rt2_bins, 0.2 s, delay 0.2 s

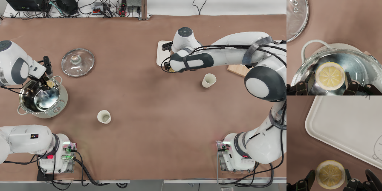R 490 -182 72, 0 1 -100, 38 -93 -1, 58. L 336 576 159, -2 0 -100, -93 -38 2, 58. Camera -83 8 1068, 36 1 -93, 0 -100 -1

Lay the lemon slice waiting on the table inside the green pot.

0 122 150 126 128 128 133 164 125 130 113 129 128 128 165
